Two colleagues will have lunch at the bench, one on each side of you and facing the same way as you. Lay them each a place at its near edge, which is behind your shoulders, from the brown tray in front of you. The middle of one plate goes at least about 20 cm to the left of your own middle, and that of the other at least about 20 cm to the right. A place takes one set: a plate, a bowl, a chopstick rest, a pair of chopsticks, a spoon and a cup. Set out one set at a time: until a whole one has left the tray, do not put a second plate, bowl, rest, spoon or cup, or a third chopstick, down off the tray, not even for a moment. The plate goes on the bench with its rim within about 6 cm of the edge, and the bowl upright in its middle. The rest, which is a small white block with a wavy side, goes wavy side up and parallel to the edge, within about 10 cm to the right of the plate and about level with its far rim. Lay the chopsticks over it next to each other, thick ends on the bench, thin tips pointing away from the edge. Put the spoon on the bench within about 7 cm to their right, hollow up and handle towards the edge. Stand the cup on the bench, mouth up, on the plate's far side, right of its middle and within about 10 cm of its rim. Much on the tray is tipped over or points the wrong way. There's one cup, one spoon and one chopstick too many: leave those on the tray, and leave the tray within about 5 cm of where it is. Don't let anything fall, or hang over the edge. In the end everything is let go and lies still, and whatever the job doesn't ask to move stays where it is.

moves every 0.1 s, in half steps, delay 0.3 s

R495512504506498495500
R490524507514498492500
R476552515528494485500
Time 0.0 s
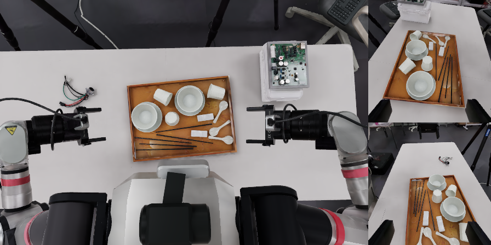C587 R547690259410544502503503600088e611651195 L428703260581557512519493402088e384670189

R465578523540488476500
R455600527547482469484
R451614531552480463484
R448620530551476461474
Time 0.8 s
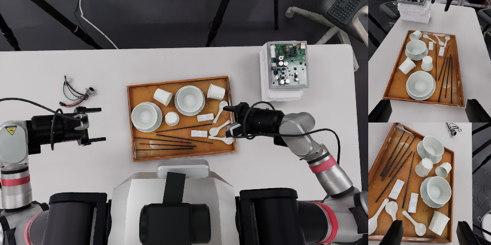C587 R533728269433572519471452583056e603666202 L428703260581557512519493402088e384670189

R454612526532472462481
R467584519519480472490
R477554512512486482500
R491526509506492491500
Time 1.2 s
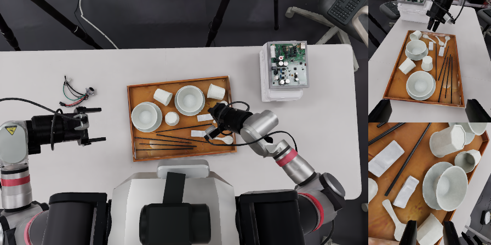C587 R525751275451583528442445560026e593679208 L428703260581557512519493402088e384670189

R496508501
hold
hold
hold
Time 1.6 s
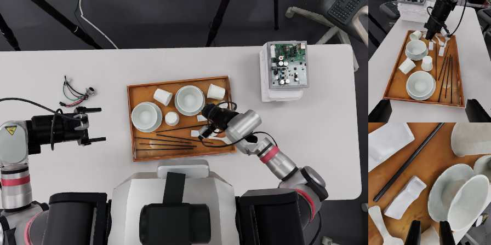C587 R521761277458586530431448551020e585686211 L428703260581557512519493402088e384670189

R491514504
R484528509
R479536512
R479542515503500500500
R481536514
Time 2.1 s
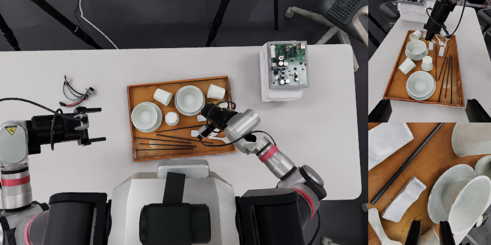C587 R520763278458586530431449551020e584686211 L428703260581557512519493402088e384670189

R485530511
R489520508
R491512504
R495504504
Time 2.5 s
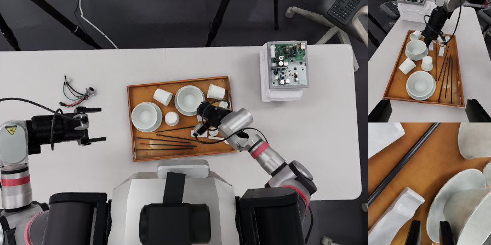C587 R516771280458585531431448550020e578689214 L428703260581557512519493402088e384670189

R498502501
R500500500500500503479
R500500500500500503479
R501500502500500500491
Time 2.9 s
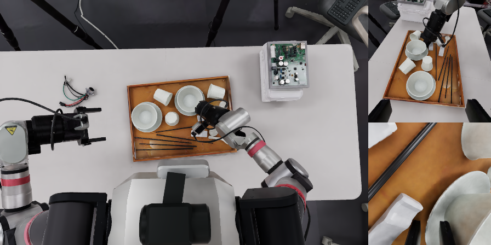C587 R515773281458585531431448550020e576690216 L428703260581557512519493402088e384670189

R503500500502500499491
R503500500502500499491
hold
hold
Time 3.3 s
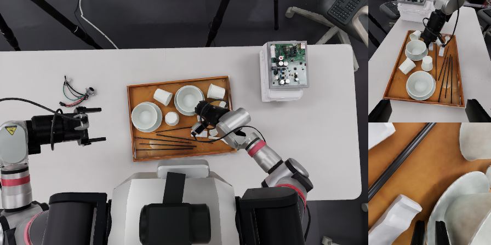C587 R514773281457585531432447550010e576690216 L428703260581557512519493402088e384670189

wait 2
R500498500502500503491
R500496500505500506491
R500490500511500515491
R500486500515500521491
R502484499518500524493
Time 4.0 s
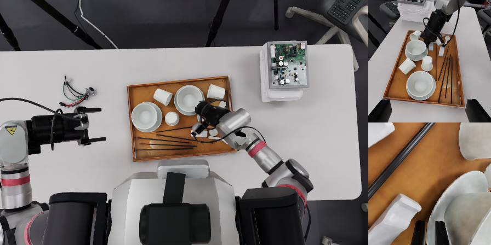C587 R515773281456584532432445549010e577690215 L428703260581557512519493402088e384670189

R502482499520498528494
R492478499518498524495
R504486499511500515500
R507480503513500515500e517450592
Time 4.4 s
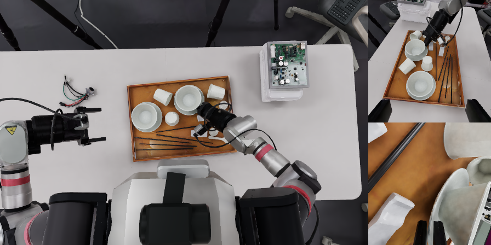C587 R514769281443571541443429542005e582686216 L428703260581557512519493402088e384670189

R508470501518500519500e508472546
R503466493517502520497
R515478477512512513497
R525486462509522509497
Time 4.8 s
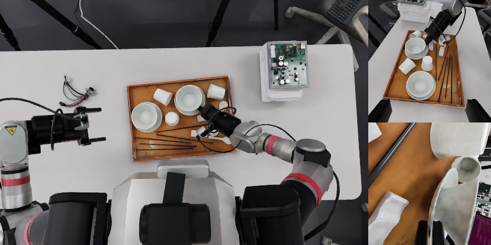C587 R515766281434558548454418535003e589678229 L428703260581557512519493402088e384670189

R534490438502532506497
R542490428502538503497
R553494410500546503497
R557494402500552503497
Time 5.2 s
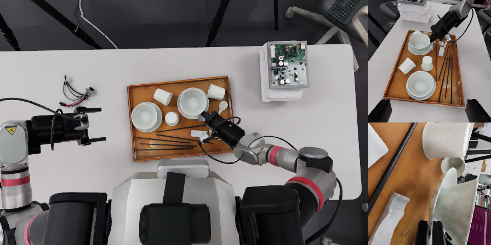C587 R518762274436549559464413532003e591678221 L428703260581557512519493402088e384670189

R557494395498552501497
R559496393500552500497
R559496393501552502497e463494391
R559496393500552500497e456492398
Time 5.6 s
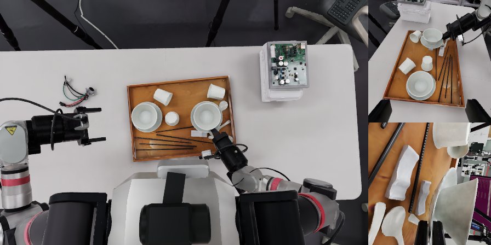C587 R530761254458548577477412542003e592679198 L428703260581557512519493402088e384670189

R563496393500552500497
R562496394500552500497
R560498392500552497497
R560496392502552499497
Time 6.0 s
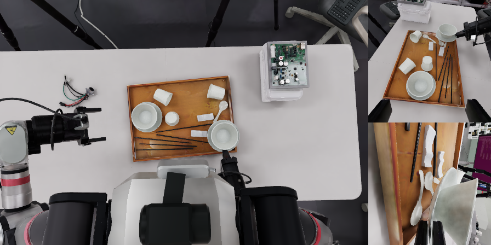C587 R543761232490548587495412548003e585678177 L428703260581557512519493402088e384670189

R560496398500548497497
R556496403499544498497
R547498422499538498497
R538500436499530498497e463490472
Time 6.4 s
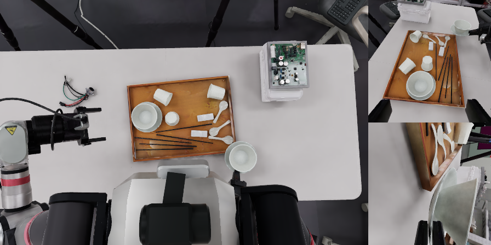C587 R557761206526548584515412546003e573676164 L428703260581557512519493402088e384670189

R525512460496522501497e476494483
R518524470490514503497
R511532487487508507497
R506536498484502509497
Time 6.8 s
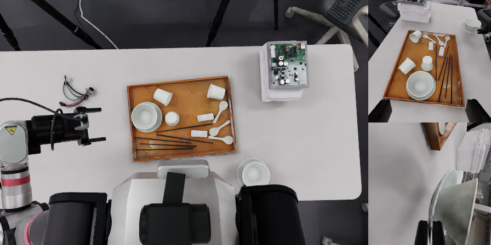C587 R564761194542550576525413543003e567675159 L428703260581557512519493402088e384670189

R504530505483500510497
R504522502483500510497
R503516500484502509497
R503514498484502509497
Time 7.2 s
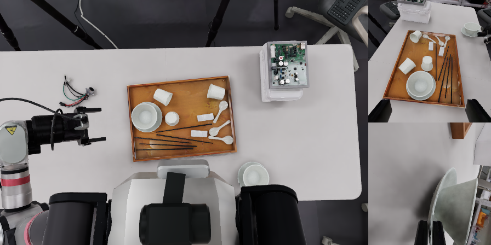C587 R565769190542561567532421552003e567674158 L428703260581557512519493402088e384670189

R504510499489502508496
R504508499494500505495
R504504499
R503502500
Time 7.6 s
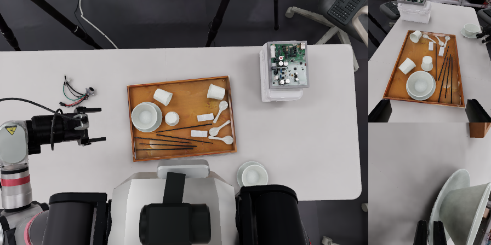C587 R565772190537571560538430560005e572672159 L428703260581557512519493402088e384670189

hold
hold
hold
hold
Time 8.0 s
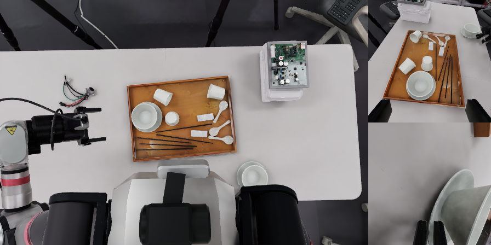C587 R565773190536573559539431562006e573671159 L428703260581557512519493402088e384670189

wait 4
R503500500499502498514
R502498499499502498508
R500496500
R500496497
R497490492
R493484487
R488472479
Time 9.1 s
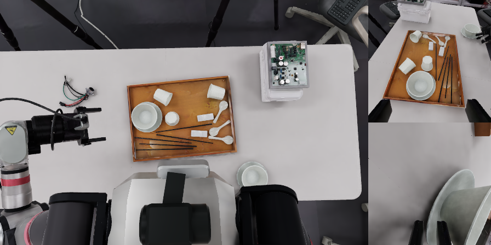C587 R565773190536573558539432562014e573671159 L428703260581557512519493402088e384670189

R486462473
R489454478
R493448487
R488454514501512512500
